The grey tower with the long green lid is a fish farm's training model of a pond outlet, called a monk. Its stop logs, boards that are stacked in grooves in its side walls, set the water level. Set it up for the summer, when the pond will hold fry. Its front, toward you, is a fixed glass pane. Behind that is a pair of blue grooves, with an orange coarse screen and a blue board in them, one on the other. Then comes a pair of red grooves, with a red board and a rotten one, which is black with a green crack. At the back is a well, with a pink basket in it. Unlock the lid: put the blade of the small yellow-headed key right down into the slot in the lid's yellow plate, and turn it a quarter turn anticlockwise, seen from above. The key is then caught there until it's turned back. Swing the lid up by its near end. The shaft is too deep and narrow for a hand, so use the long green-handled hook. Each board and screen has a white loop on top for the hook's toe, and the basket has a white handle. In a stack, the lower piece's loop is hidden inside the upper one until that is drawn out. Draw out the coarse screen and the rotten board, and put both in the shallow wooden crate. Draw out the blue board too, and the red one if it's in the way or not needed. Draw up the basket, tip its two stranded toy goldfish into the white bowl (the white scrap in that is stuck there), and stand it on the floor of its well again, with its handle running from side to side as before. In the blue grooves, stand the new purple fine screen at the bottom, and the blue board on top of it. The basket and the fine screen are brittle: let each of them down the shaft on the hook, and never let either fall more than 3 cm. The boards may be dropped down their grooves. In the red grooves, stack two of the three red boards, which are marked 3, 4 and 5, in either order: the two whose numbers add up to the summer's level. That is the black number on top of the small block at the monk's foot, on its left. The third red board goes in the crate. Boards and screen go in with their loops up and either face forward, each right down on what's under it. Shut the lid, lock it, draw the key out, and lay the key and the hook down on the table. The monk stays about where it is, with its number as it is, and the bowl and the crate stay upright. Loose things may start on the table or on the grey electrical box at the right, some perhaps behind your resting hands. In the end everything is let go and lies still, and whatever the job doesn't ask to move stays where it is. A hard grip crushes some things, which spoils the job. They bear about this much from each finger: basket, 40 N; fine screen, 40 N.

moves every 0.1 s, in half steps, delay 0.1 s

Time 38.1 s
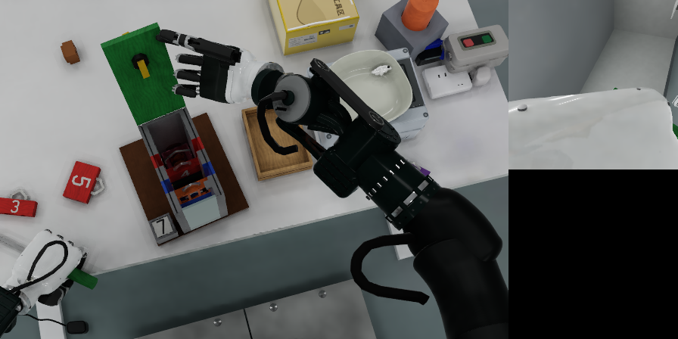C573 R465695359425459553476590536040e555681287 L422778290521597488541502591019e393687212

R514498483e536498504
R524496491
R522502493
R516504491
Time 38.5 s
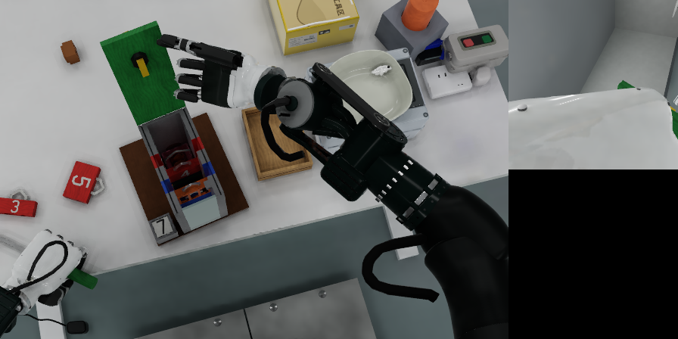C573 R467694356425459552476590536040e558680287 L422778290521597488541502591020e393687212

R514504493
R513502495
R513502495
R513500497
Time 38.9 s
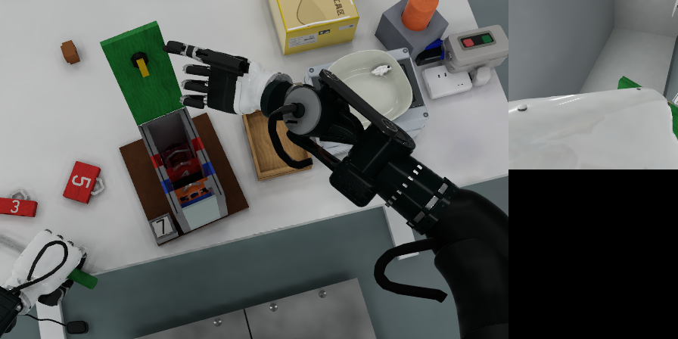C573 R469695354425459552476590536040e561681286 L422778290521597488541502591020e393687212

R511502496
R509502498
R506502501e509492504
R503500503e507490504
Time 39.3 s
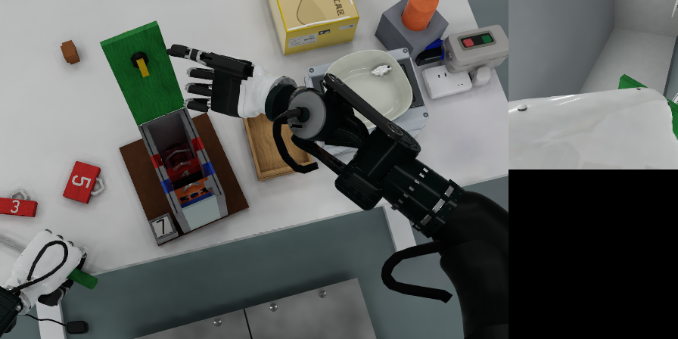C573 R470695353425460552476590535040e563682286 L422778290521597488541502591020e393687212

R505494505
R503496503
R503498503
hold
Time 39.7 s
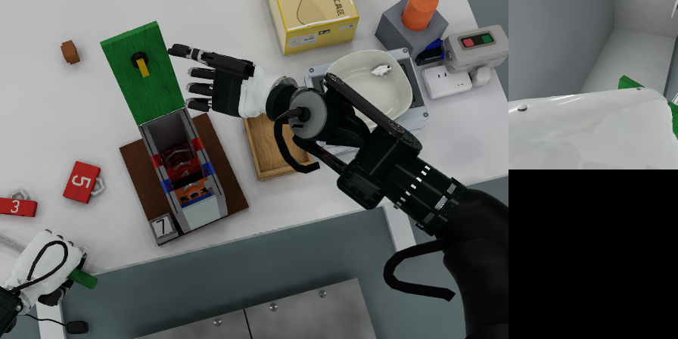C573 R470695353425460552476590536040e564681286 L422778290521597488541502591020e392687212

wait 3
R527512500 L502478502
R554524497 L503454503
R562532499 L505448507502500498490
R561532501 L517446518506496491490
R562530499 L529442525505492485490
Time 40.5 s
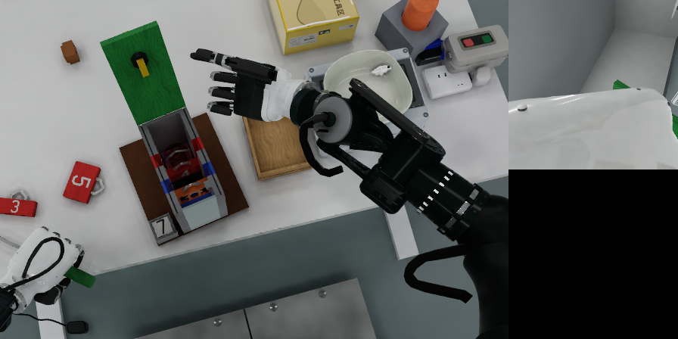C573 R479698353425459552476590536040e571683285 L423771291522597488540502592020e391683211

R564532500 L535440528505492485490
R562532499 L537440529507492485490
R564530500 L539440529508492483490
R564530500 L541440529506492481490
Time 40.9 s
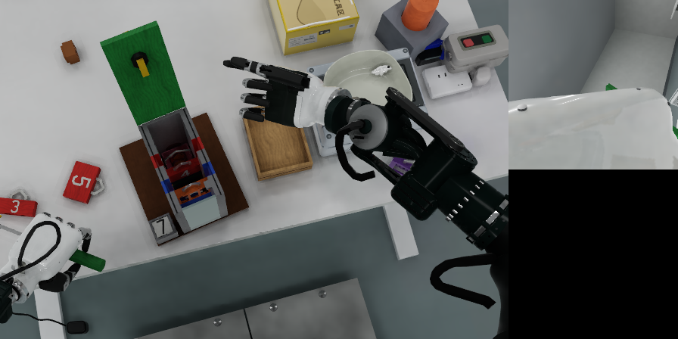C573 R491704353425459552476590536040e579684282 L429759296534594494534494594020e390681210

R564532500 L540440531506492481490
R564532498 L540438531506492481490
R564530498 L541440529505490479490
R566532498 L541440529505490477490
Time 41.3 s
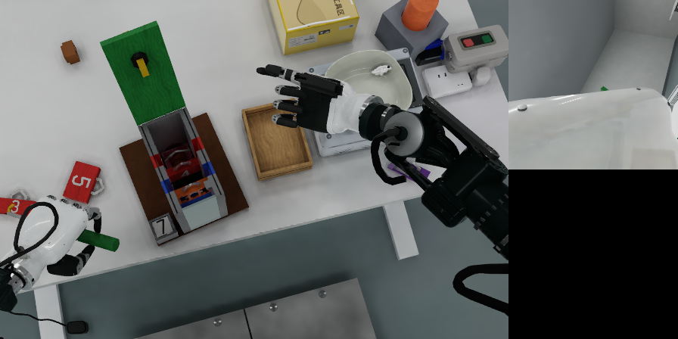C573 R502709352425459552476590536040e587685278 L437747301547588499525487596020e390680210

R568534499 L543440530505490477490
R564532500 L541444527505492479490
R537520500 L541444527505492477490
R514508501 L543440528506490475490
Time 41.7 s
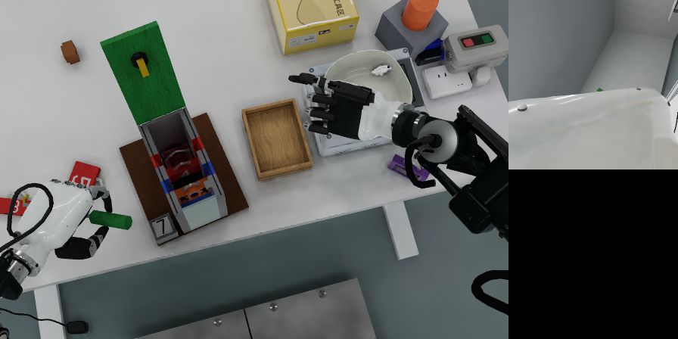C573 R514714352425459552476590536040e592685274 L444735308562578507513481597020e390681212

L538448525505492479490
L538448523503492476490
L539442527504490472490
Re503490505 L532452521505492479490
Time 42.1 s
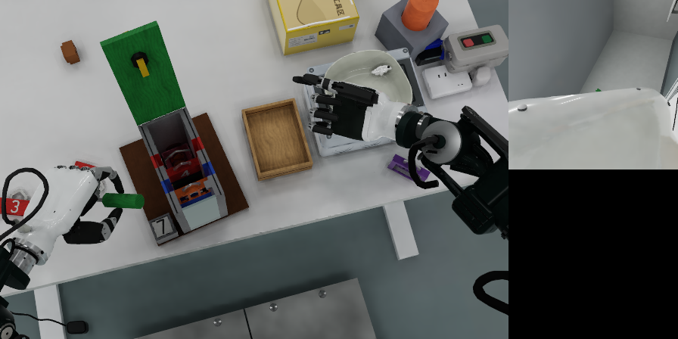C573 R515714352425459552476590536040e593685274 L450726312572568512503479598020e391683213

Re503488505 L531452519503492476490
R501496504 L534442524503490470490
L527456516503494478490
L525458516503494478490
